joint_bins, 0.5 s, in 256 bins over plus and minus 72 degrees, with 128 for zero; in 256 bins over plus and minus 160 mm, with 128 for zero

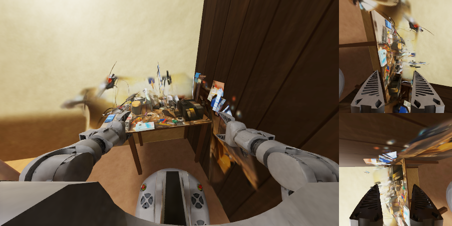R joints -126 10 9 -167 97 -11 -55, 187 -253 257, 94 0 -35, -35 1 -94, 119. L joints 126 -10 -8 -167 -96 12 55, 189 243 260, 94 -1 -34, 34 -1 94, 119. Base. Camera -236 25 573, 87 0 -50, 0 -100 0

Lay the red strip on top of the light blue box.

128 128 128 128 128 128 128 252 128 128 128 128 128 128 128 252 147 135 123
